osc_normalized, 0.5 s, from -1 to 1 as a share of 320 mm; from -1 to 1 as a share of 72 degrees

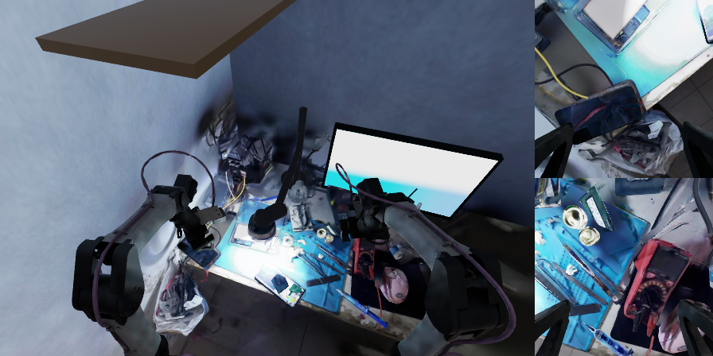R 356 -259 142, 24 2 -97, 8 -100 0, 89. L 347 237 142, 12 -24 -96, -85 -52 3, 89. Camera -95 20 879, 69 2 -72, 2 -100 -1

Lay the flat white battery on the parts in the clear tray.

[0.000, 0.000, 0.000, 0.000, 0.000, 0.000, -0.99, 0.001, 0.000, 0.000, 0.003, -0.003, -0.003, -0.99]
